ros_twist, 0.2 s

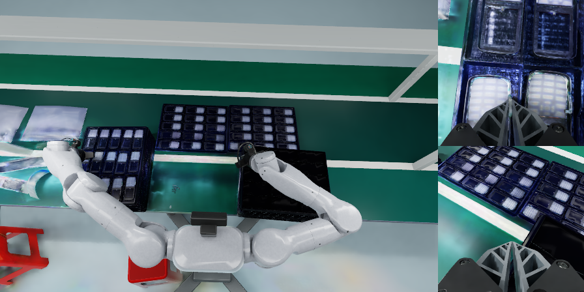R 418 -135 279, 53 29 -80, 48 -88 0, 0. L 428 657 168, 35 4 -94, 12 -99 0, 3. Camera -80 -26 1338, 46 1 -89, 3 -100 1

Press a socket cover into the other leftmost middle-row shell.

right_twist: {linear: {x: 0.000, y: 0.000, z: 0.000}, angular: {x: 0.00, y: 0.00, z: 0.00}}
right_gripper: {position: 0.000}
left_twist: {linear: {x: 0.000, y: 0.001, z: -0.015}, angular: {x: 0.00, y: 0.00, z: 0.00}}
left_gripper: {position: 0.000}
